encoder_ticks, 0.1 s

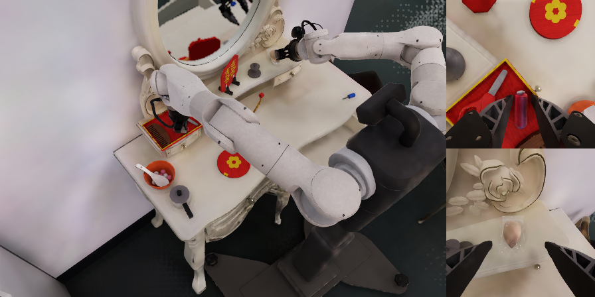R joints -13 -34 4 -102 123 13 -67, 560 -262 298, 67 -19 -72, -32 -95 -4, 82. L joints -13 -76 67 -37 -52 -38 -66, 563 235 246, -6 -7 -100, -75 66 0, 28. Camera -124 614 1357, 41 -33 -85, -63 -77 0
1902,1660,2097,891,3451,2193,1284,82,1902,1178,2814,1632,1457,1613,1294,28

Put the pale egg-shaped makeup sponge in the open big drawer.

1952,1595,2054,984,3495,2252,1300,82,1902,1178,2814,1632,1457,1613,1294,29
